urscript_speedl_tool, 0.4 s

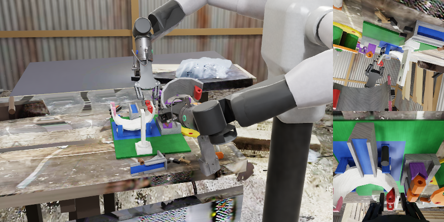R -62 430 1211, 10 87 -47, 98 -1 19, 30. L -1 359 948, -40 21 89, -85 27 -45, 7. Camera 531, 0 36 93, 100 0 0

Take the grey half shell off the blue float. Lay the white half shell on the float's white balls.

speedl(in_tool([0.003, 0.000, -0.110, 0.00, -0.01, 0.01]), a=5) # right
rq_move(147) # right
speedl(in_tool([0.000, 0.000, 0.000, 0.00, 0.00, 0.00]), a=5) # left
rq_move(255) # left
